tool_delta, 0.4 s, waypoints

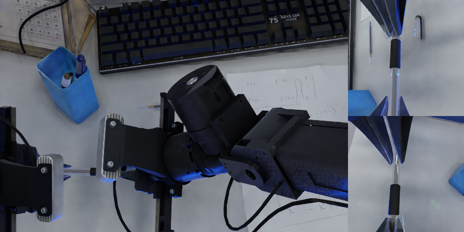R -100 617 294, -77 62 15, 4 -19 98, 7. L -184 618 295, 66 64 39, -5 56 -83, 10. Camera 715, -5 85 52, 100 6 0

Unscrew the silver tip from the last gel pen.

R500499499474499469493 L500499501472500474490
